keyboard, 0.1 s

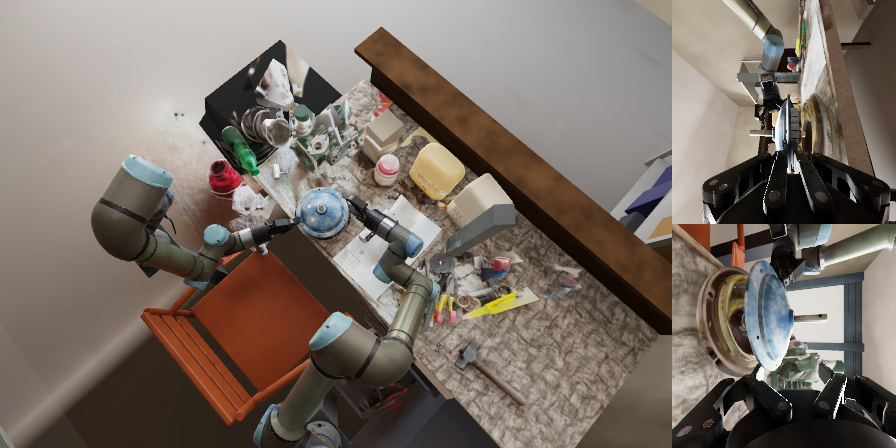R 41 1258 432, -73 26 63, -19 -97 17, 88. L -140 1300 366, 94 -5 33, 5 100 1, 7. Camera 1381, 0 96 26, 100 0 0

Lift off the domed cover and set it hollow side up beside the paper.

R> r13 L> r13 x7
